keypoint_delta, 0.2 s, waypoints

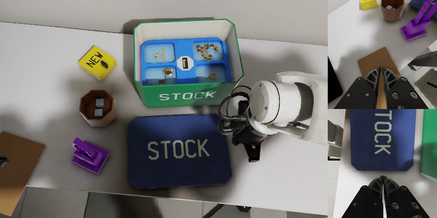R 190 731 222, -14 99 -1, -7 0 100, 0. L -397 710 165, 21 91 36, 72 11 -68, 4. Camera 787, 0 92 40, 100 0 0

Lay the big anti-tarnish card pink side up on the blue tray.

R500500500 L485507461527477533511483527
